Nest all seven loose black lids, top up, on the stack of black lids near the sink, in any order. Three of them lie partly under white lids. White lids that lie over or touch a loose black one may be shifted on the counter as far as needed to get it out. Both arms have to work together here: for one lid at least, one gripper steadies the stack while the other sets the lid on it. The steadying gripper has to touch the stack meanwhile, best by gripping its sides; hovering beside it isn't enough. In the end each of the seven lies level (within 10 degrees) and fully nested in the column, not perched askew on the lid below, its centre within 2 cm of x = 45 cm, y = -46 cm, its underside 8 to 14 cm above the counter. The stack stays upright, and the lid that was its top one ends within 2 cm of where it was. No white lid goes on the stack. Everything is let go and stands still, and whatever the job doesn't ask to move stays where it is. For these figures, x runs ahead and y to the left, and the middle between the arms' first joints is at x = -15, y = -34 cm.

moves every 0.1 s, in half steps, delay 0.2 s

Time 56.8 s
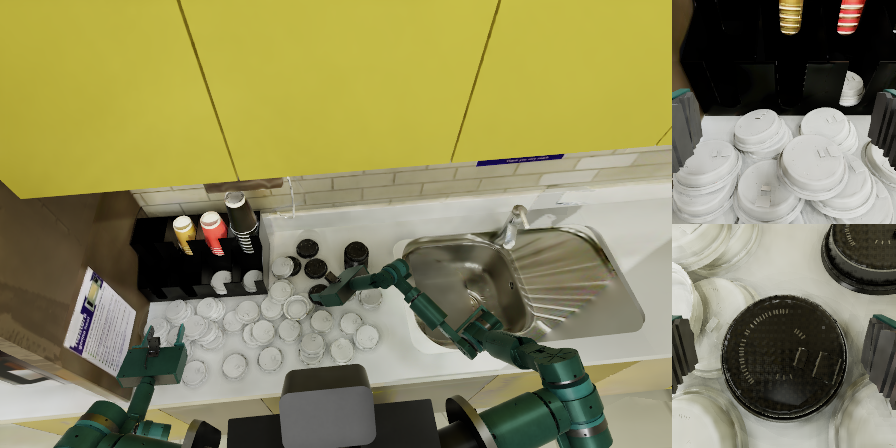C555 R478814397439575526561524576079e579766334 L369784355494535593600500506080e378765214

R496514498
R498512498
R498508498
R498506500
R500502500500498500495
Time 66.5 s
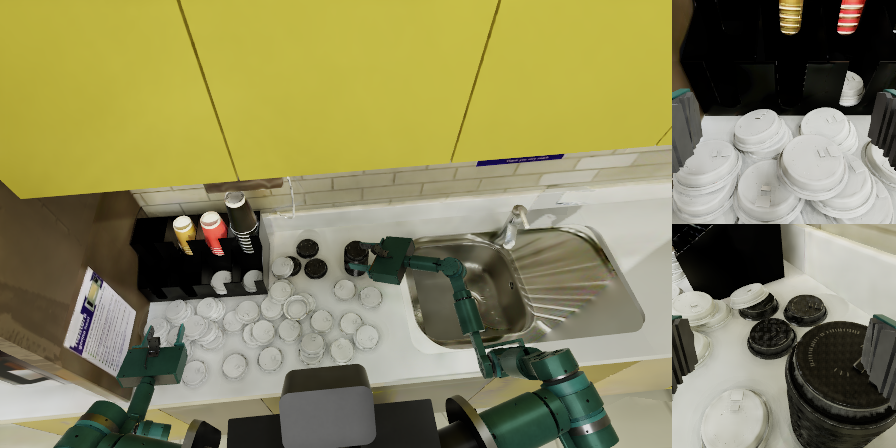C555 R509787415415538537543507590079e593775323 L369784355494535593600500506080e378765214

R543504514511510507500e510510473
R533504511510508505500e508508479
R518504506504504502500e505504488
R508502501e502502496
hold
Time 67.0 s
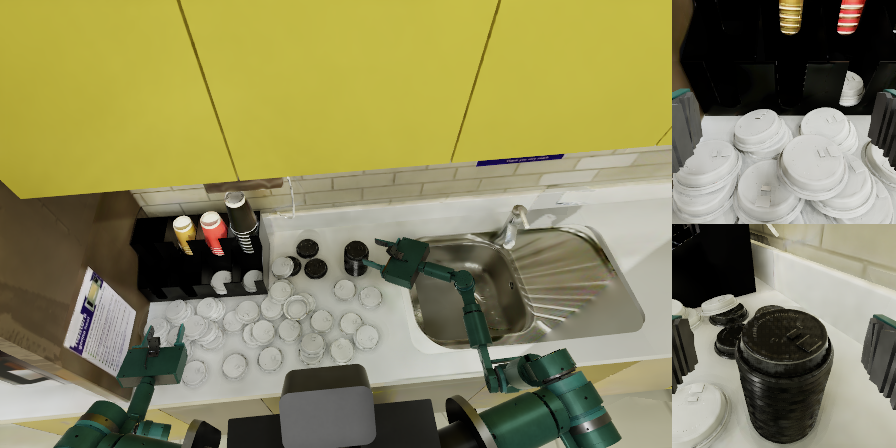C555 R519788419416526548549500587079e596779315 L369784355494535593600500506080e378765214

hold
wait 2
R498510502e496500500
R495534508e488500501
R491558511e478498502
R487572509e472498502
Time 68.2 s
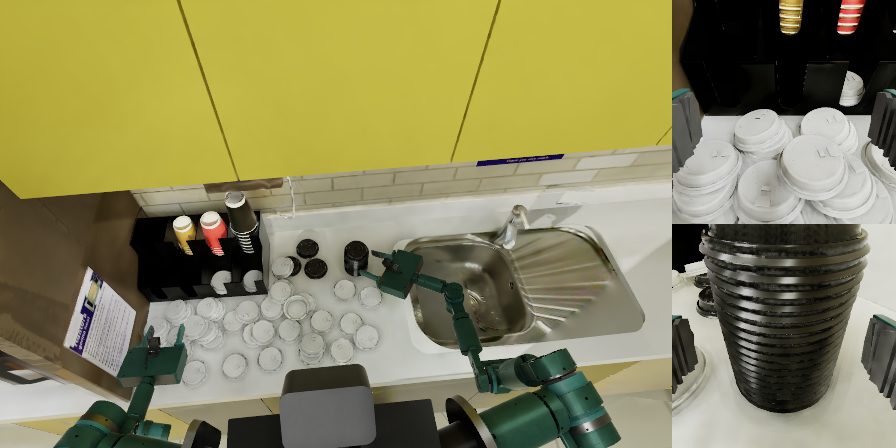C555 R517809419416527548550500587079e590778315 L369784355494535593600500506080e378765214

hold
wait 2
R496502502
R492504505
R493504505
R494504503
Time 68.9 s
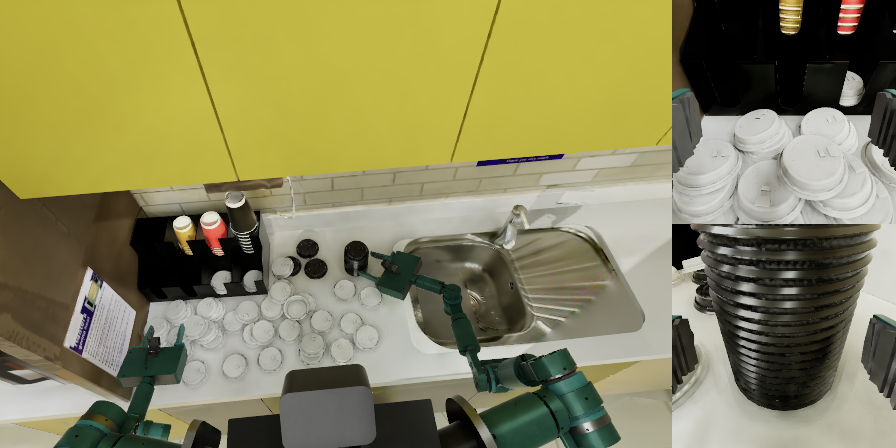C555 R516811420416527548550500587079e589778315 L369784355494535593600500506080e378765214

R494504503
R494502503
R496502504
R496504504
R496502502
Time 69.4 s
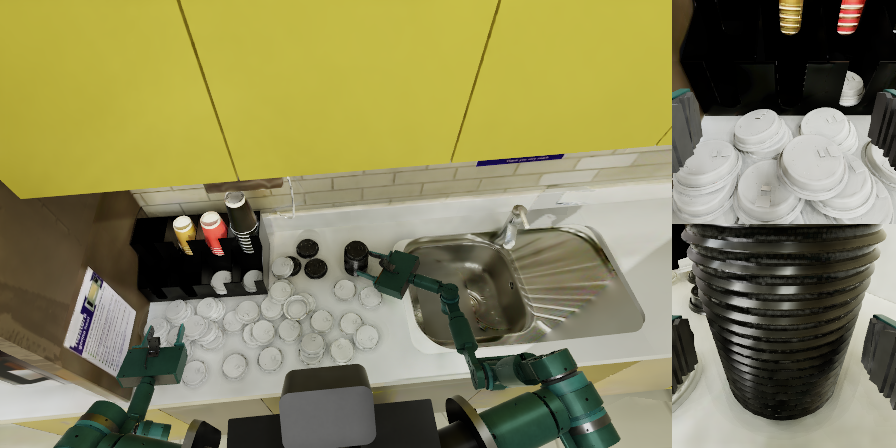C555 R515812421416527548550500587079e588777317 L369784355494535593600500506080e378765214

R496500502
R498502504
R498502502
R496502502
R496502502
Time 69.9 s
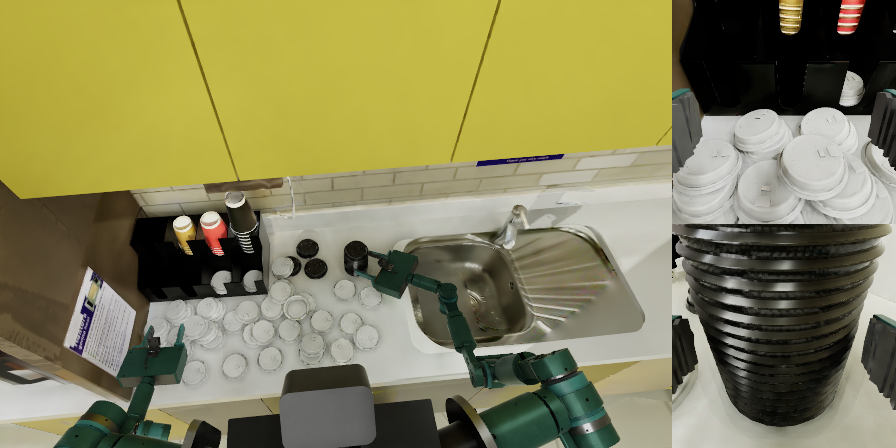C555 R514812422416527548550500587079e587777318 L369784355494535593600500506080e378765214

R498502502
R498502504
R496502504
R496502502
R498502502
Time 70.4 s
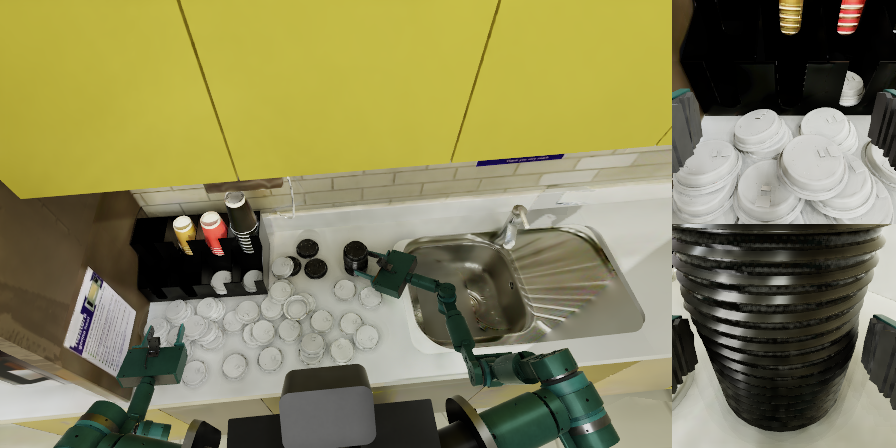C555 R513813422416527548550500587079e586777319 L369784355494535593600500506080e378765214

R500502502500500500495
R500500500500500500495
R500500500500500500495
R500502500500500500495
R500500500500500500495
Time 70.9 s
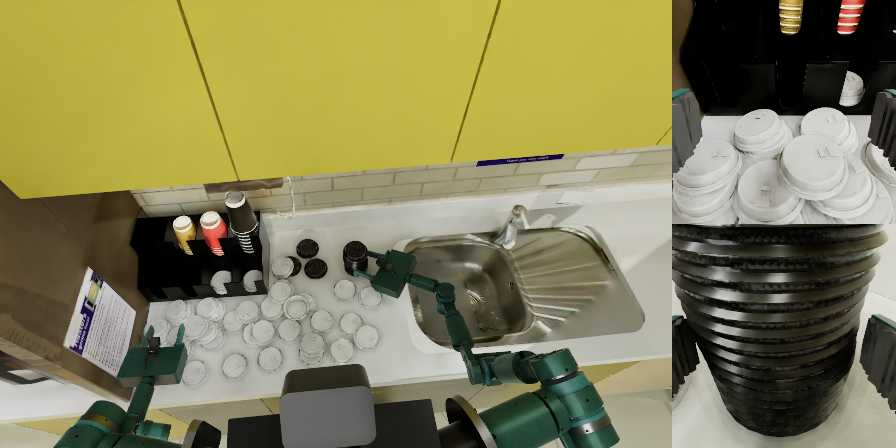C555 R513813423416526548550500587077e586776319 L369784355494535593600500506080e378765214

R500500500500500500509
hold
hold
hold
R500500500500500500507
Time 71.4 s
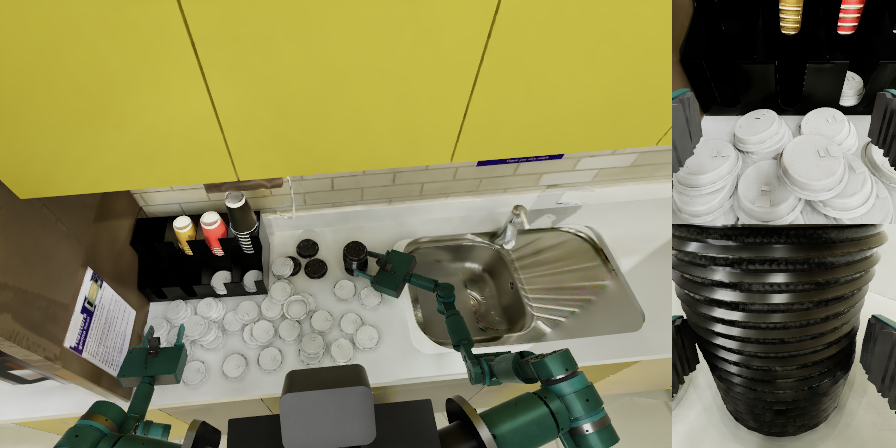C555 R513813423416526548550500587078e586776319 L369784355494535593600500506080e378765214

hold
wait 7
L509508507498500498500e503506508
L542532526495504493500e511524531
L584556550489510489500e525542560
L630570570483516486500e536556592
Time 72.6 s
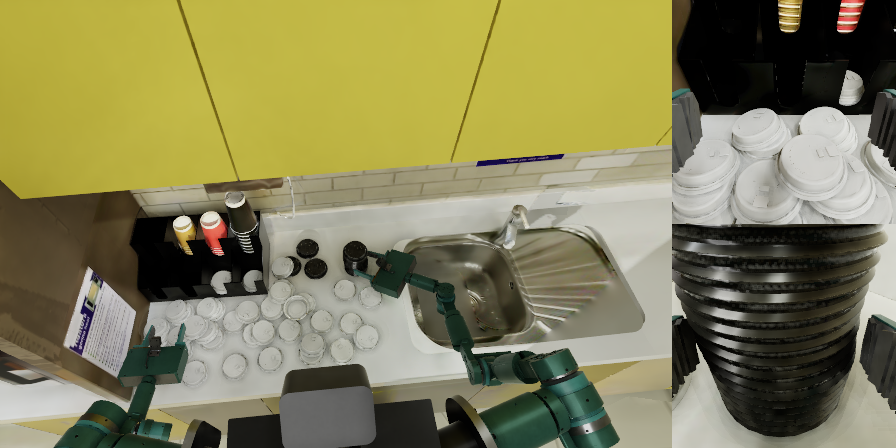C555 R513813423416526548550500587078e586776319 L371786356495536593600499506080e379766217

L669564585481524486500e546560617
L699552592481530490500e552554637
L715534587480536496500e557540648
L714510575484540503500e559524650
L701488564487540509500e557508648
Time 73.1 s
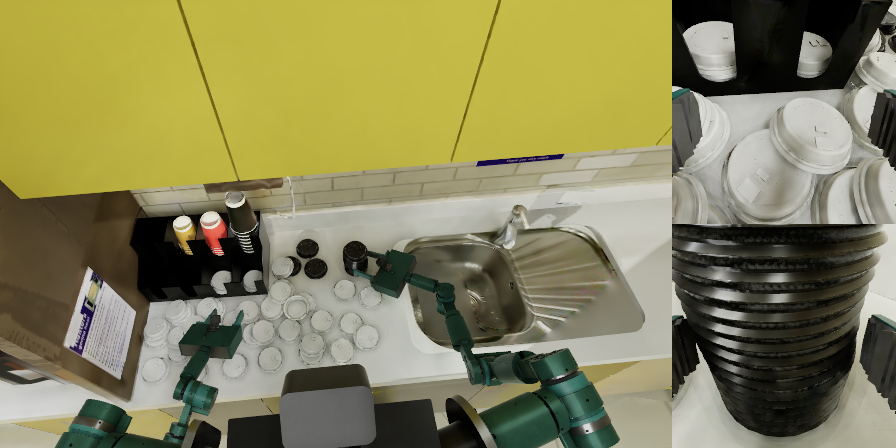C555 R513813423416526548550500587078e586776319 L413803375517552584598490486080e390779244

L674478548491538515500e552494635
L633472538495532516500e544486612
L592472526497524514500e535484585
L553480515499514510500e520488550
L518490506502506504500e506496519
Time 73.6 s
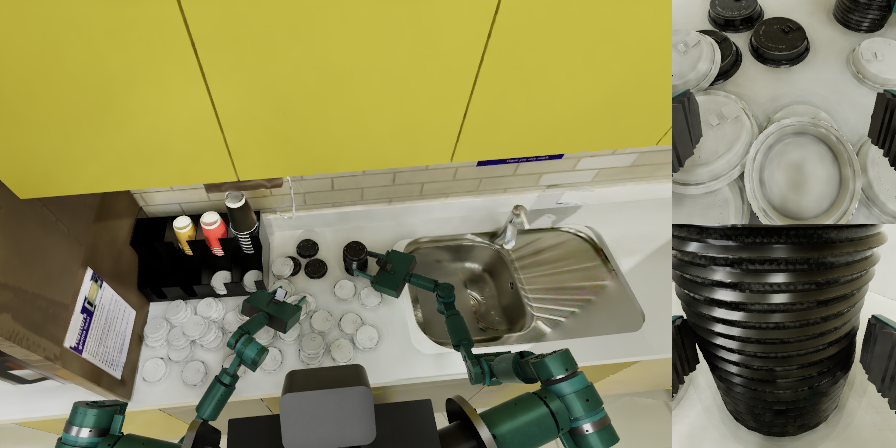C555 R513813423416526548550500587078e586776319 L458801388537563568589497455080e403780277

hold
hold
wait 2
L505502508e503498508
L515510531e505492529
L527516559500502500500e507486553
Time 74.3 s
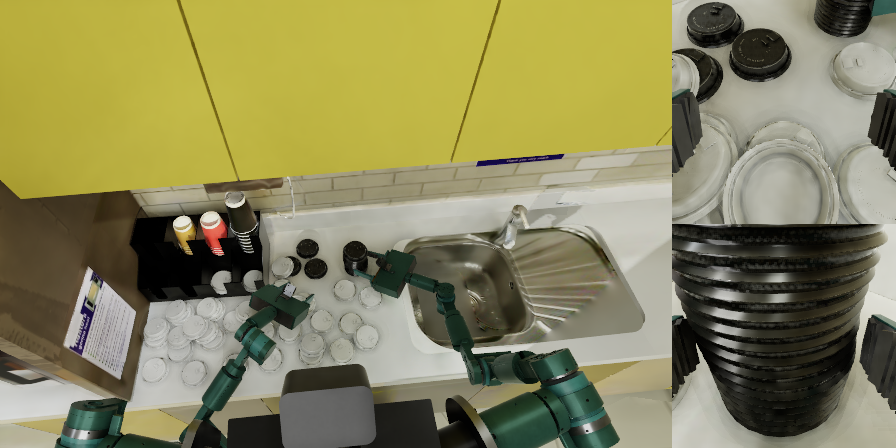C555 R513813423416526548550500587078e586776319 L463800390538565566587500451080e405779284

L531520579e510478571
L528520591502502500500e511472579
L520518592e509468577
L513510583502498500500e510466571
L506510567e507470557
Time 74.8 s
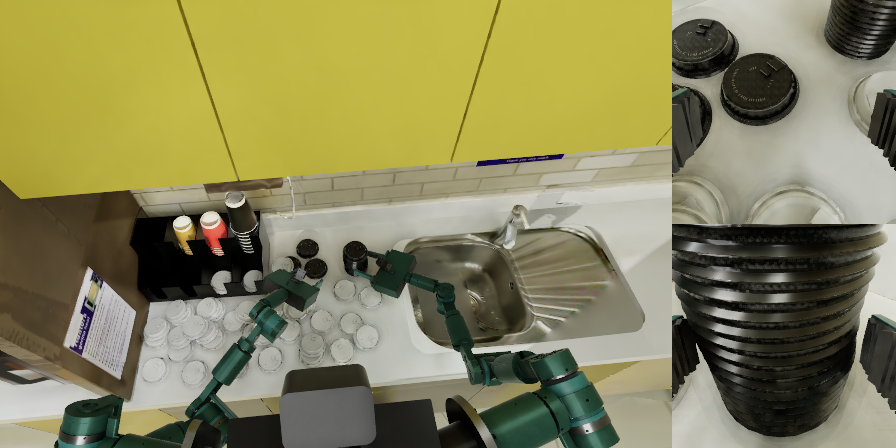C555 R513813423416526548550500587078e586776319 L470805407539565565586500449080e407774298

L502506540e505480535
L501498516e503492514
hold
hold
hold
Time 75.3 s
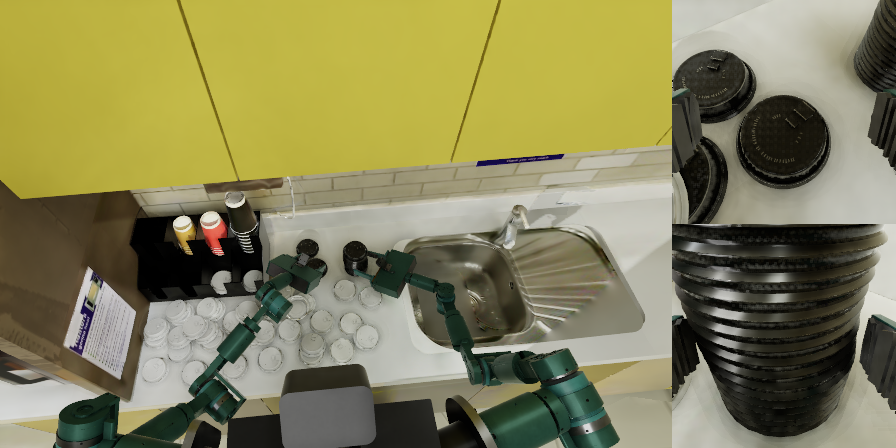C555 R513813423416526548550500587077e586776319 L471806420538564567587501450080e409768309

hold
L505516510
L510530521
L509532517
L507528513e490490521
L505528507e484494517
L499526506
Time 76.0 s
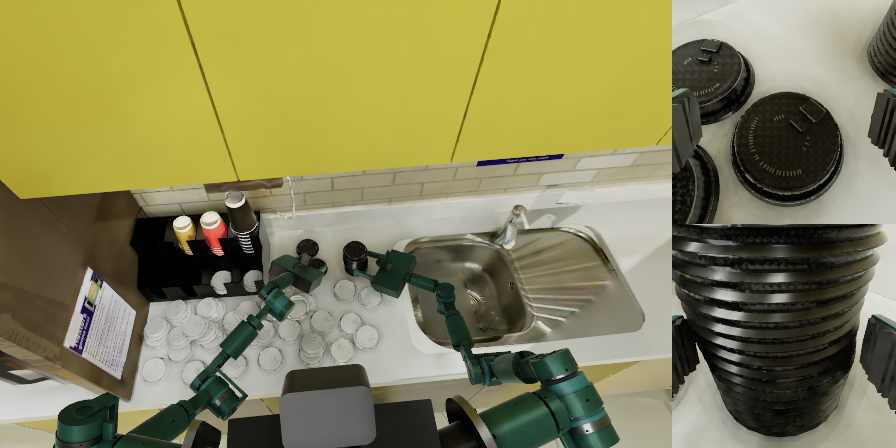C555 R513813423416526548550500587077e586776319 L472813423538565566587500450080e409767311

L500520502
L500518500
L500514500
L500512500e487496511
L500508500e485496513
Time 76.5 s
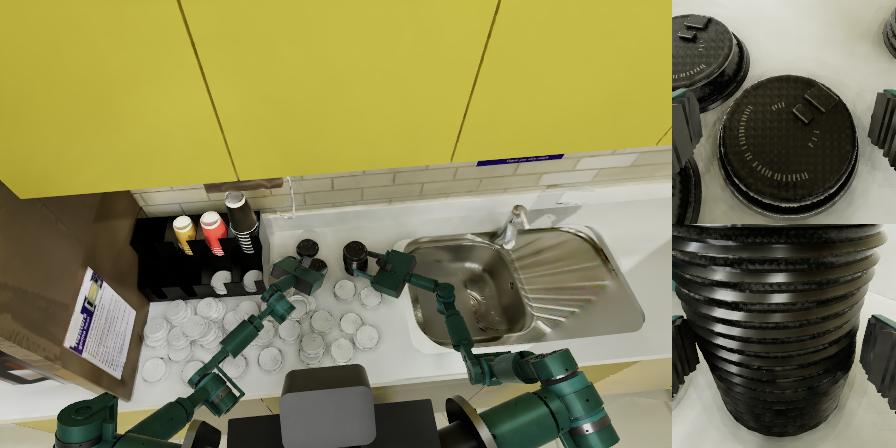C555 R513813423416526548550500587077e586776319 L472819424538565566587500451080e408766313

L496506502
L498502502500498500495
L500500500500498500495
L502500500500500500494
L500500500500500500494
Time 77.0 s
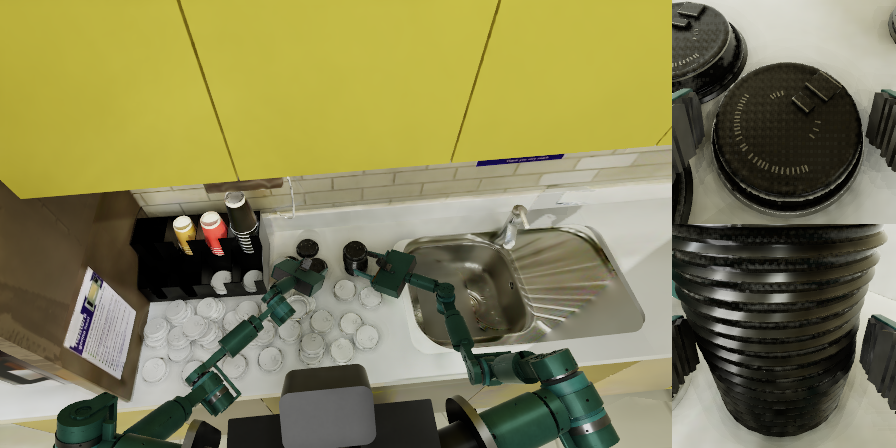C555 R513813423416526548550500587077e586776319 L472820424537565567587500451078e406766314

L500500500500500500494
L500500500500500500495
L500500500500500500495
L500484498500500500507
L502466498
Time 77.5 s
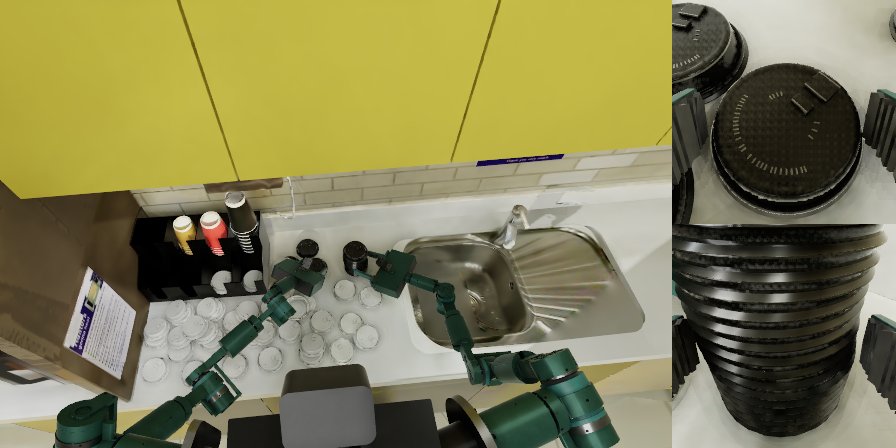C555 R513813423416526548550500587077e586776319 L472820424537565567587500451075e406766314

L500430500e478494518
L500398500e473488528
L498440502
L498486500
hold
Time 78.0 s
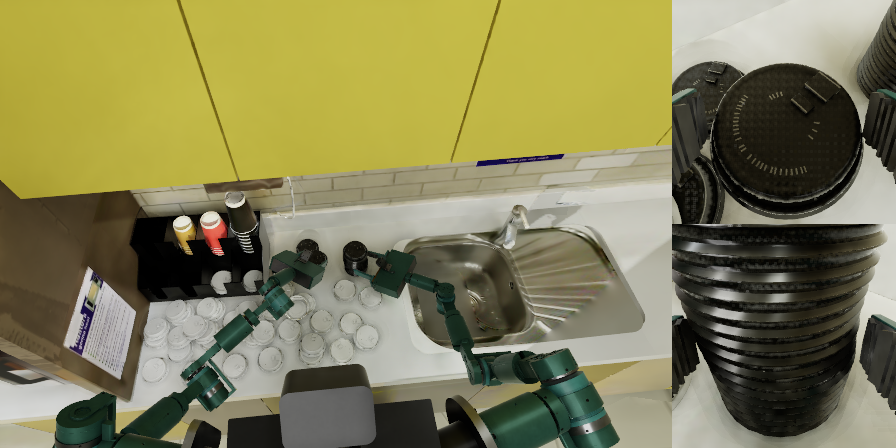C555 R513813423416526548550500587077e586776319 L473804424538564567587500451075e403765317

hold
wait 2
L530476483500506500500e510496501
L588424439500516498500e530490501
L621388404498524498500e544486498
L594408418500522500500e540486500
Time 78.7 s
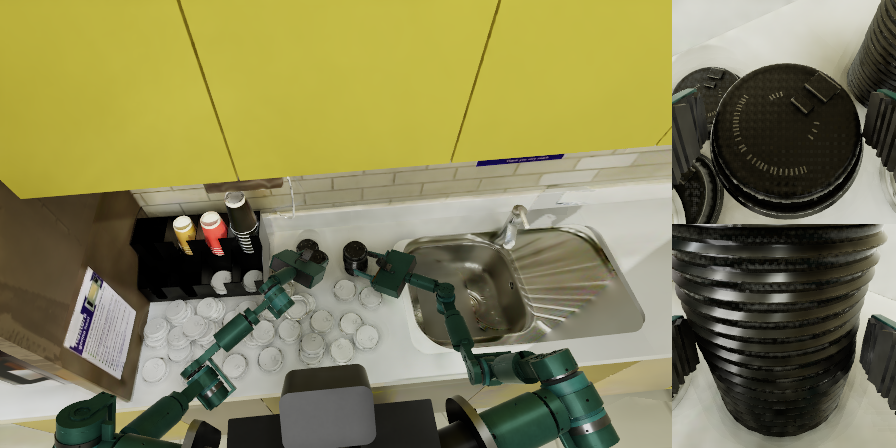C555 R513813423416526548550500587077e586776319 L477800420539565565586500449075e404764317

L537460463500510500500e516494499
L505496492
hold
hold
hold
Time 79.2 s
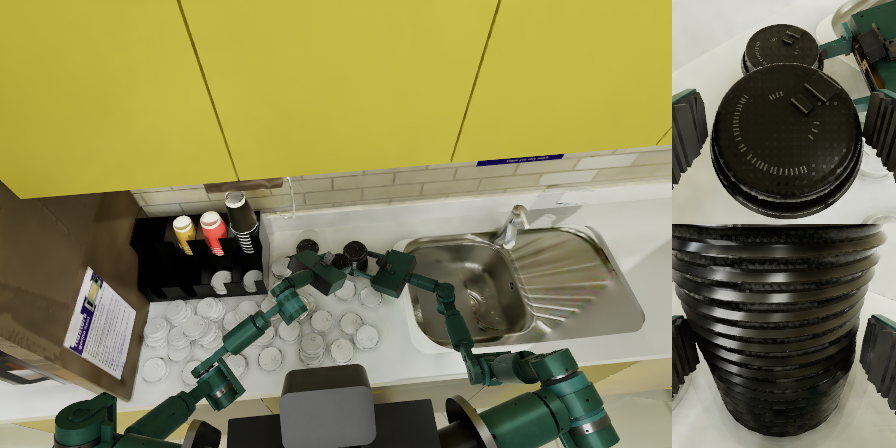C555 R513813423416526548550500587077e586776319 L494784407548564560579499438075e411761318

L518504524
L536508547502500500500
L540508552
L541502554e518450544
L541506554502500498500e522442544
L540508552
L527502535
